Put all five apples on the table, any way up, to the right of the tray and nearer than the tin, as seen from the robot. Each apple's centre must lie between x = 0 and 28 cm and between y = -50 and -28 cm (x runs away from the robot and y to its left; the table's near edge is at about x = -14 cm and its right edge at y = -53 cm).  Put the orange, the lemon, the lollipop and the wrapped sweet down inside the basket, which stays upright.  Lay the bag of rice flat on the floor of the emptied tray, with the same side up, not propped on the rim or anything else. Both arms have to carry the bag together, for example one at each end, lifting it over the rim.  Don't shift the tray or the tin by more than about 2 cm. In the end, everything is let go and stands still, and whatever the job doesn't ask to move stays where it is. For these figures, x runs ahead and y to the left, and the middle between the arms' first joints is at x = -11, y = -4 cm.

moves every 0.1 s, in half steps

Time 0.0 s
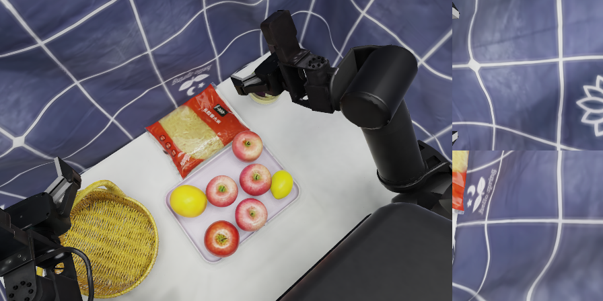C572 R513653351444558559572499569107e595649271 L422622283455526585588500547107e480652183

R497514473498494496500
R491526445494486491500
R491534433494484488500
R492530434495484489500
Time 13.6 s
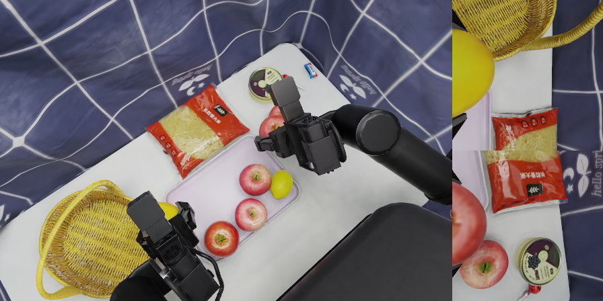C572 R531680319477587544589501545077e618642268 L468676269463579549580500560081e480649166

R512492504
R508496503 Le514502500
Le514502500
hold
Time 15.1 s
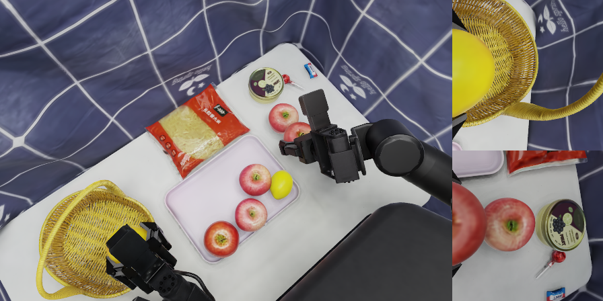C572 R547692320481586547593500537077e631634257 L451672256437565542564513575081e484644151

R547546496 L450520463501480523490
R534544497 L448526476502484518490
R517534500 L448530491500492510490e507502500
R507530497 L453534501e503506509
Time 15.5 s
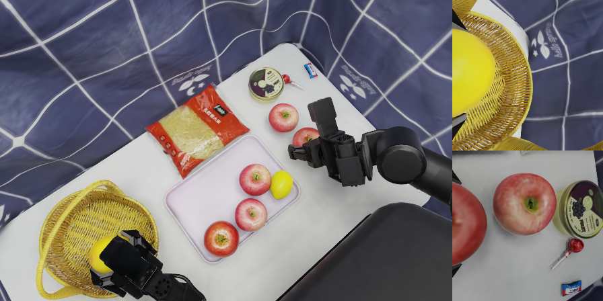C572 R555701320482586547593499537077e635631255 L440677252425555536554520582081e484642148

R501516498499500502522 L446534511
R498506499499500502522 L441536522
R500500500500502500518e495506494 L442534524
R503472492500502500514 L452528520
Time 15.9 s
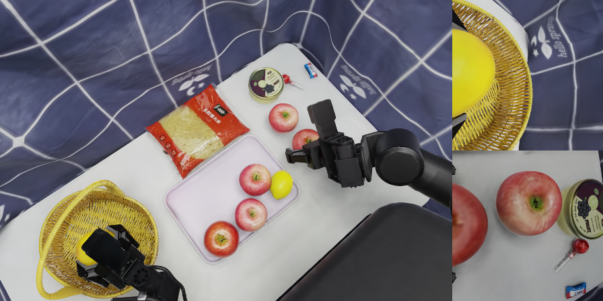C572 R555701319482587547593500537099e635631254 L429684256424555536553520582081e481644153

R504442488500500500510 L461522517
R505428486500500500507 L464520517
R505452493 L476514510
R494462481502494501500 L472516512
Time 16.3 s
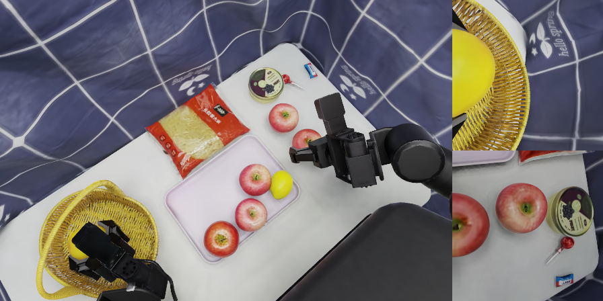C572 R555690316481587546593500537107e637629253 L423688258424555535553520582081e479645157

R483456464500490500500 L464524517
R467466453500478500500e502498501 L455528520
R455482449502470501500 L452528520
R464492461500476500500 L463520516
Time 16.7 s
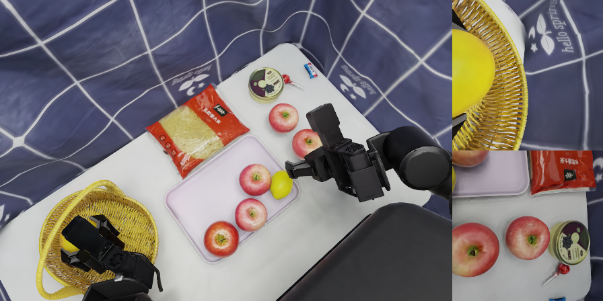C572 R549684307475587543586500551107e638628254 L415694262424555535553520582081e476647161

R464496461500478500500 L473514511
R457498456502474501500 L478514511
R448498445499470502500 L485508507500500500514
R447500446500470500500 L495500504500500500513
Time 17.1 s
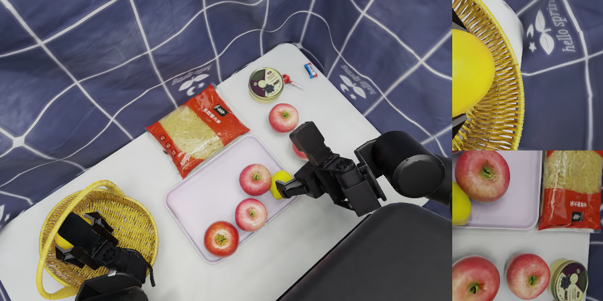C572 R540684297467587537575500566107e636629257 L411696264424555535553520582086e474647164

R453498455502474501500 L499500502500500500511
R472498473499484502500
R487498491500494500500
R474500477502486501500 L522484489
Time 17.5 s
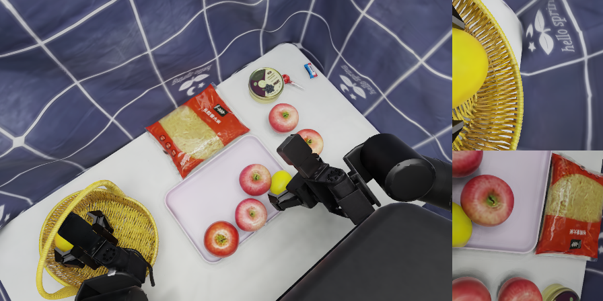C572 R536684292464587534568499573107e634631260 L411696264424555535553520582093e474647164

R457502453500474500500 L546468479
R455500452500474500500 L550468476e532496471
R451498454501474503500 L550470476e534494472
R448500449499472502500 L553466473
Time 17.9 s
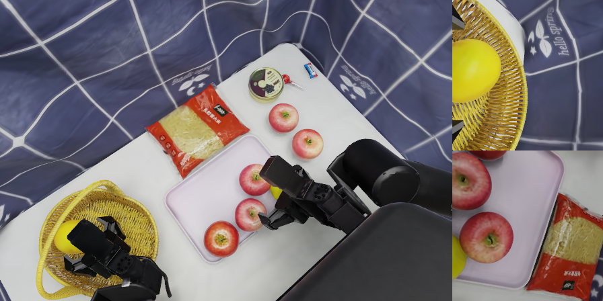C572 R527685281458587526551499586107e628636264 L422688259424555535553520582093e480646158

R452498453499474502500 L550468476
R451498454501474503500 L552468478
R449500450500472500500 L556466475
R452498453500474500500e449520538 L552470478
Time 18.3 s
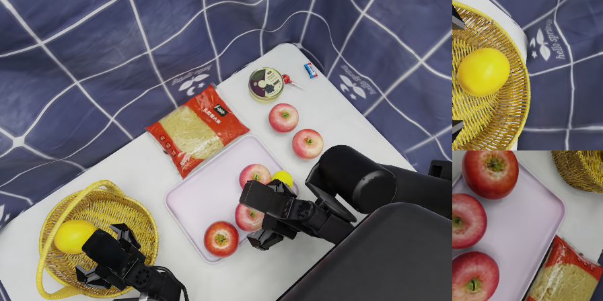C572 R517685271454587517534500594107e618642268 L432681254424555535553520582093e484644152

R453496458501476503500e453514548 L549472478
R460500463502476501500 L546472479
R463500465500478500500 L540476481
R467498470500484500500e461506536 L532482486
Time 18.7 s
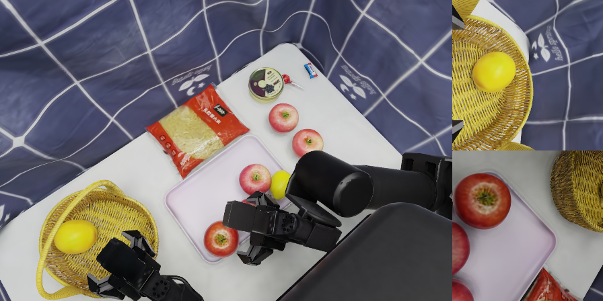C572 R510684263451587509519500598107e610644274 L440676250424555535553520582093e488642147

R480498484500490500500e478496543 L520490492
R485502490502490501500 L517490493
R485502490502492501500 L516490491
R486500488500494500500 L515492493
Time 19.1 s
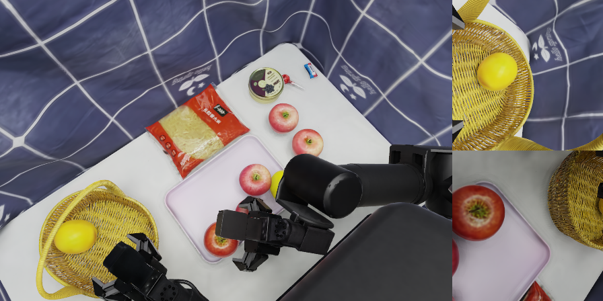C572 R507685260451587506512500599107e606644279 L444673249424555535553520582093e489641146

R488500489500494500500e483494532 L508496496
R488500489500494500500e483490539 Le512500501
R490502493503494499500 Le512500501
R487500491502494501500
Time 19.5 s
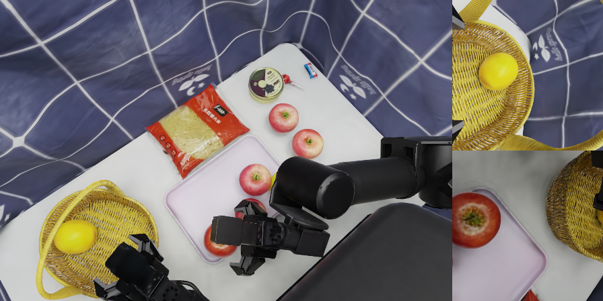C572 R505685258451587504508500600107e603643284 L444673249424555535553520582093e491641146

R488500489500494500500
R493500495e489494519
R496498499e495492518
R499500504
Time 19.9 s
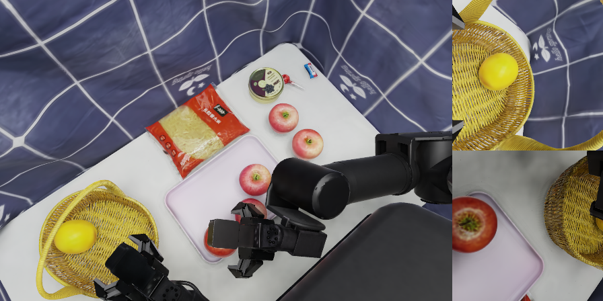C572 R504684257450587503506500600107e601643286 L444673249424555535553520582093e491641146

hold
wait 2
R489528502500494500500
R478556504499488502500
R478566507502488501500
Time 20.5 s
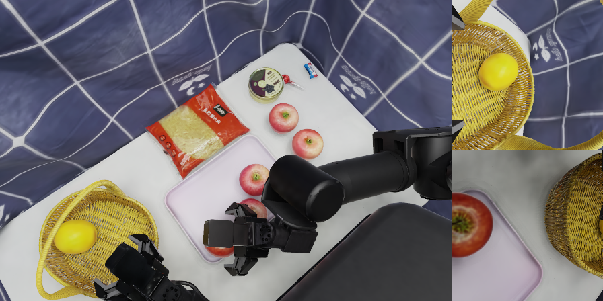C572 R501692258449586500501500600107e600642288 L444673249424555535553520582093e491641146

R478566504503492499500
R478568500
R485538497498500499460
R497510498498500499460
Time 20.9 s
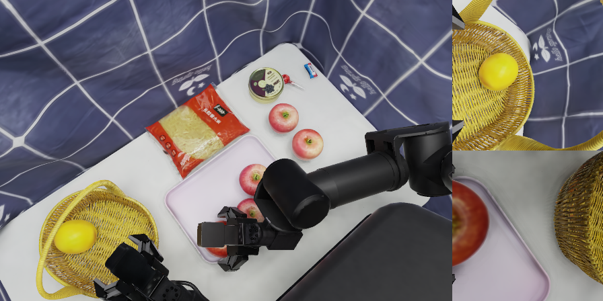C572 R498702258450587499499500600091e597642289 L444673249424555535553520582093e491641146

R496498499500500500462
R497498501500500500479
R498450499499500502479
R498404499499500502479
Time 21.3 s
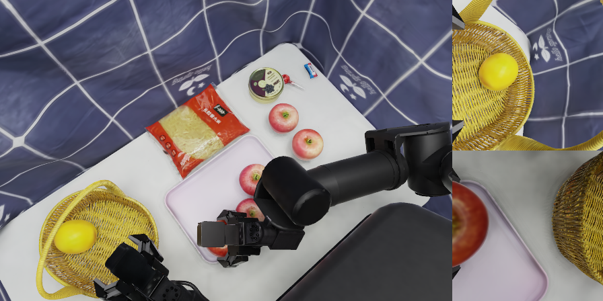C572 R499696258451587499498500600083e597642289 L444673249424555535553520582093e491641146

R512390521
R538400543
R532442542
R511476522e510474538
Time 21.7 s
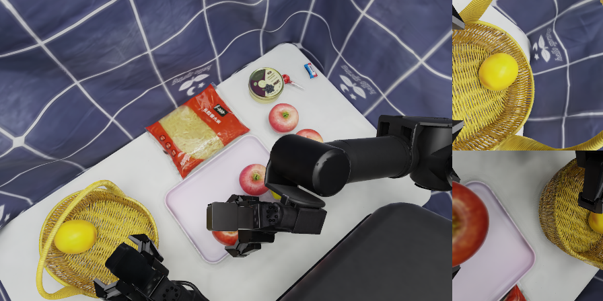C572 R504680263450586499499501600083e600640292 L444673249424555535553520582093e491641146

R505494503e501480530
R502498504
hold
hold
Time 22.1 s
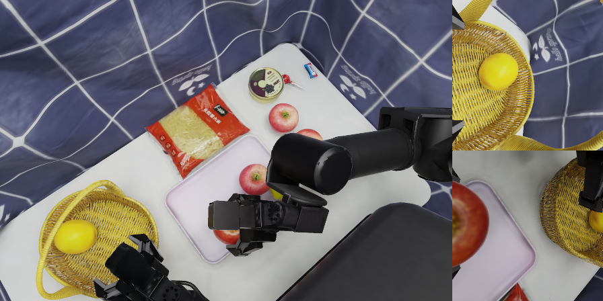C572 R504680264450586499499500600083e600638295 L444673249424555535553520582093e491641146

hold
R519498511502516501490
R542498524500532500490
R558502525498538499490
R557502527498538499490
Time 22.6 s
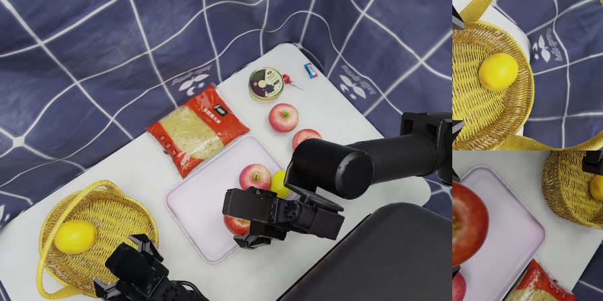C572 R511679269450586511521500598083e611636291 L444673249424555535553520582093e491641146

R556502524498538499490
R557502527499538497490
R557502523499538497490
R555502526498538499490
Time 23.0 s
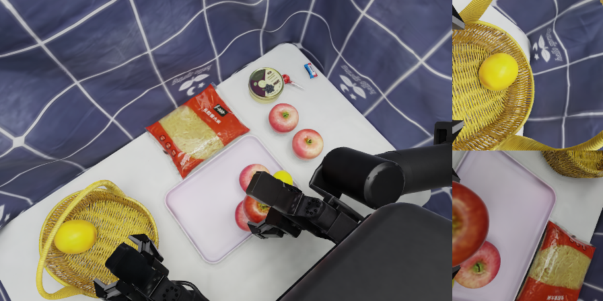C572 R522678275455586525548500588083e624631286 L444673249424555535553520582093e491641146

R557502523498538499490
R558502525499538497490
R557502523498538499490
R557502527498538499490
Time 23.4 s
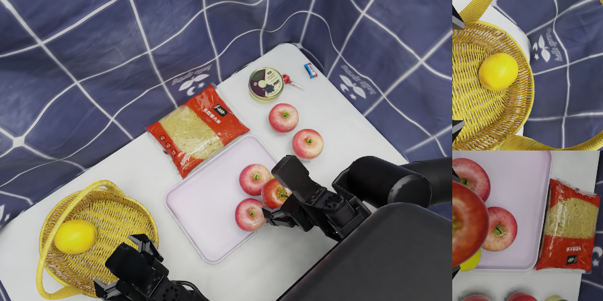C572 R531678281462586535568500573083e633625281 L444673249424555535553520582093e491641146

R559502524498536499490
R558500525498538499490e537474460
R557502523498538499490e533478455
R556502524498538499490
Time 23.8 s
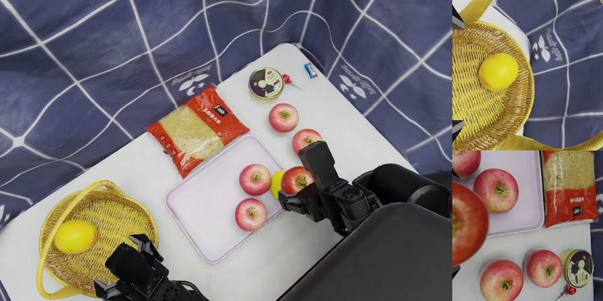C572 R544678288475586544588501548083e642619274 L444673249424555535553520582093e491641146

R556502524498538499490
R555500526499538497490
R556500524499538497490
R553500525500538500490e516490448
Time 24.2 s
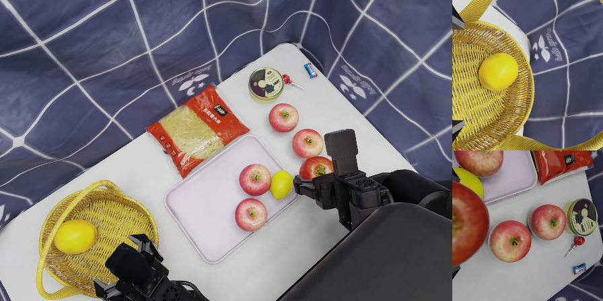C572 R555677293488586549598500522083e645616269 L444673249424555535553520582093e491641146

R552504524500538500490e512498437
R550508522498540499490
R546518522498540499490
R541526521500540500490
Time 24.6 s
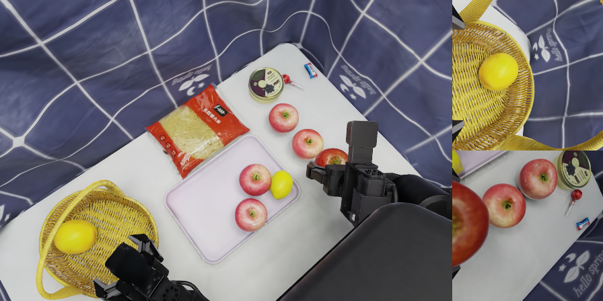C572 R563679298501586550600501497083e646616259 L444673249424555535553520582093e491641146

R535546517500524500490e488520436
R528562512498510499490e491512445
R526554508499506497490
R514556505
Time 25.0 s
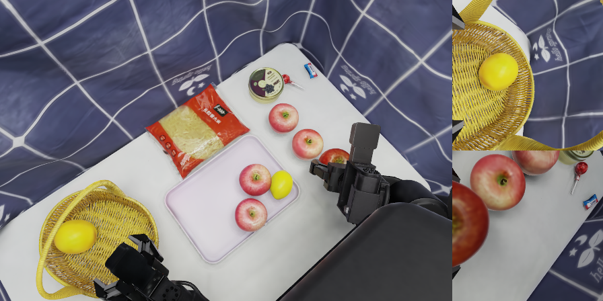C572 R568689301506586550599501486083e644619250 L444673249424555535553520582093e491641146

R507566500
R504562498
R500540500e480520472
R500526500e483516471
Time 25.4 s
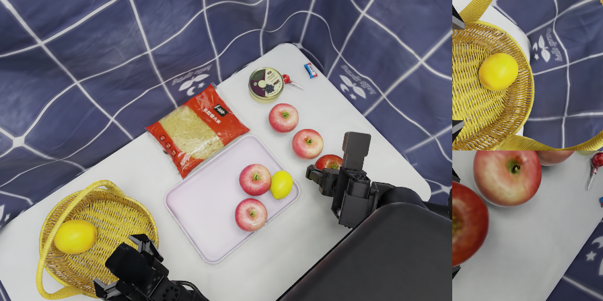C572 R569701301507586550599501486083e641623246 L444673249424555535553520582093e491641146

R502514501498502499522
R504504501499500497522
R500452490500500500521
R499406477500500500509
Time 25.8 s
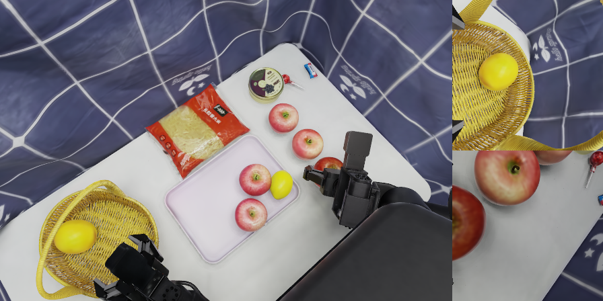C572 R569695299508586550599500485105e641622244 L444673249424555535553520582093e491641146

R496408478e516470470
R496430481e507480461
R502464489
R501490498
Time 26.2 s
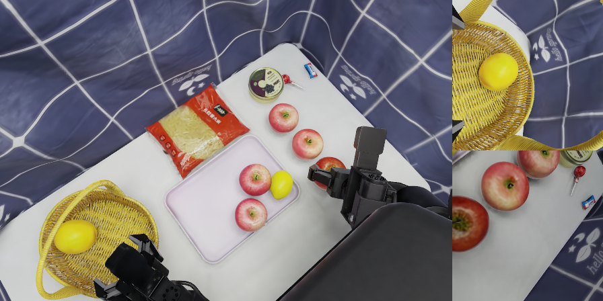C572 R568683297507586550599501485106e643619240 L444673249424555535553520582093e491641146

hold
hold
R501502530501500498474
R501502559503498499474
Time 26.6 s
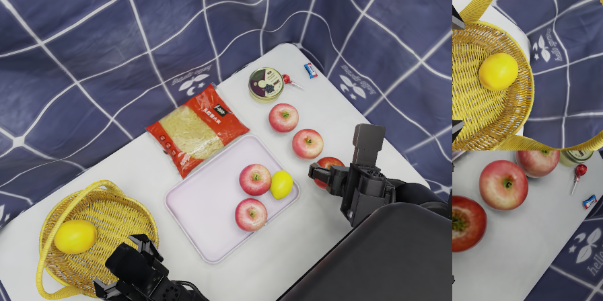C572 R568684300507587549599500485093e643620242 L444673249424555535553520582093e491641146

R498498577506498499480
R498498577506498499495e482528526
R496498580506498499500e479530524
R498500577
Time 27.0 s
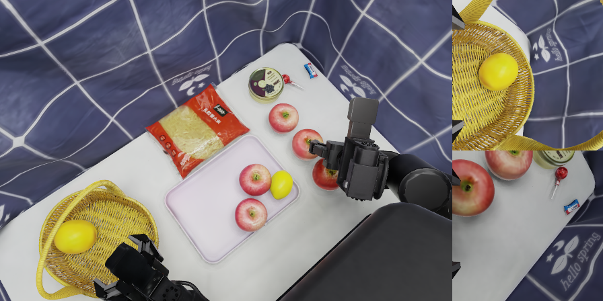C572 R567684314507586551599500487081e640625249 L444673249424555535553520582093e491641146

R497498578506500499500
R499498579506500499500
R498498577506498499500
R497498578
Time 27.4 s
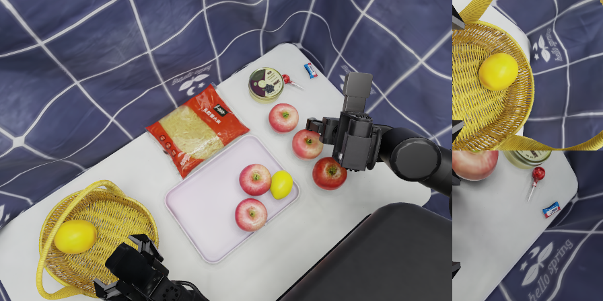C572 R567685329507585553599500488081e637628258 L444673249424555535553520582093e491641146

R495500577504500501500e478518538
R497498578504500501500e478518536
R498500574504500501500
R498498577
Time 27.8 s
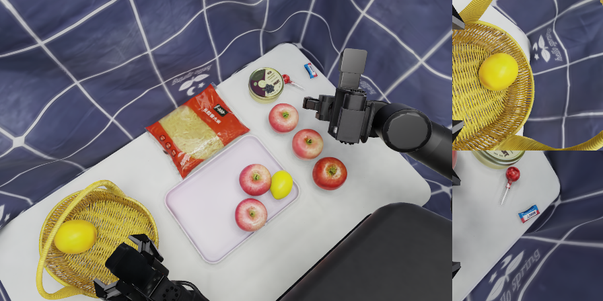C572 R566685342506583555599501488081e634631265 L444673249424555535553520582093e491641146

R498498574504498498500
R497498575
R495500574503498499500
R497498568
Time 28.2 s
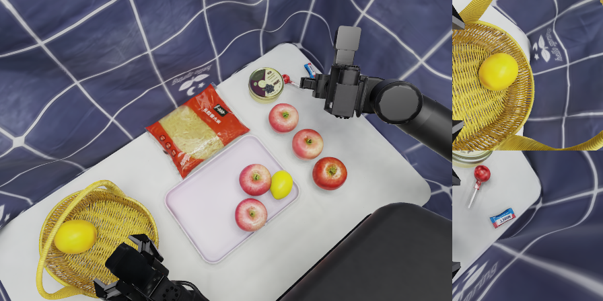C572 R565686356506582556599500490081e630631275 L444673249424555535553520582093e491641146

R499498543
R499498536503500499500
R498502535
R499500536
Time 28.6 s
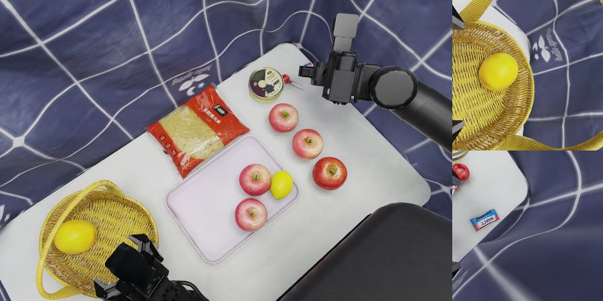C572 R565686366506582557599500490081e627631281 L444673249424555535553520582093e491641146

R500498529503498499500
R499498523
R500500517
R499500516
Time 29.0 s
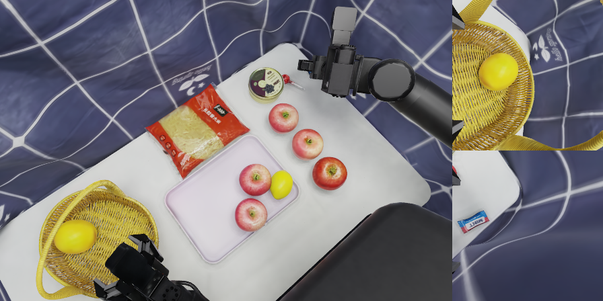C572 R565686370505581558600500490081e626631283 L444673249424555535553520582093e491641146

R500500517
R500500517
R500500514
R500500507
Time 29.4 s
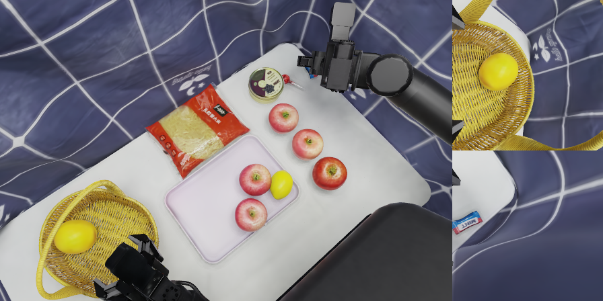C572 R565686373505581558600500490081e625631285 L444673249424555535553520582093e491641146

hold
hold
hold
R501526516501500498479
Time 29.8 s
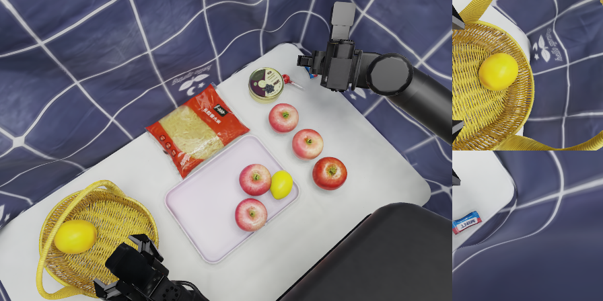C572 R565686373505581558600500490081e625631285 L444673249424555535553520582093e491641146

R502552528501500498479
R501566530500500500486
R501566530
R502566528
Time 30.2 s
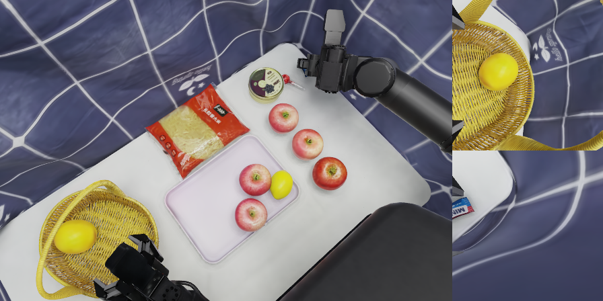C572 R566699380505580559600500491061e620633288 L444673249424555535553520582093e491641146

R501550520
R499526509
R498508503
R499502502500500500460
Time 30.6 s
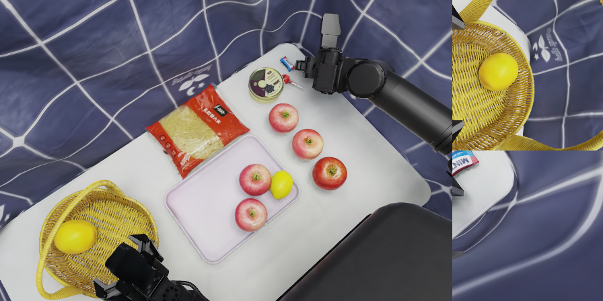C572 R566704382506581559600500491055e617634289 L444673249424555535553520582093e491641146

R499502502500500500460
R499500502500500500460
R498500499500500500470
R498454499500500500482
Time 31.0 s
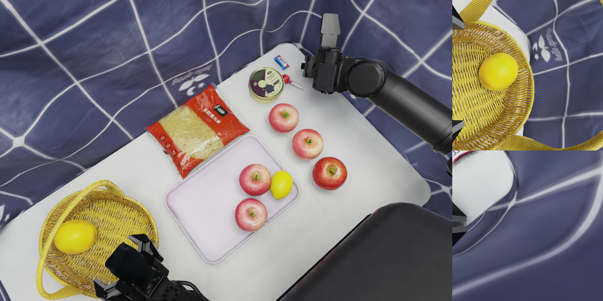C572 R566704382506581559600500491006e617634289 L444673249424555535553520582093e491641146

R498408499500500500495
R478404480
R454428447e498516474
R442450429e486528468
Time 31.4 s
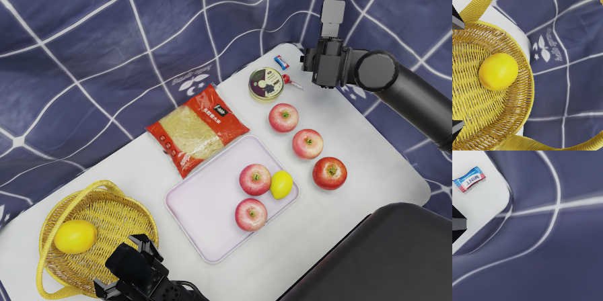C572 R560686375507580559600499491000e619634287 L444673249424555535553520582093e491641146

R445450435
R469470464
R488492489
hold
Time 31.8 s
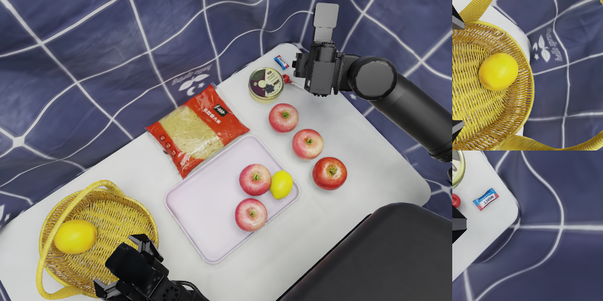C572 R554681368505580559600500491000e618636285 L444673249424555535553520582093e491641146

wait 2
R486508517498488499540
R475514533498476499540
R478508538500478500540
R483504532500482500540
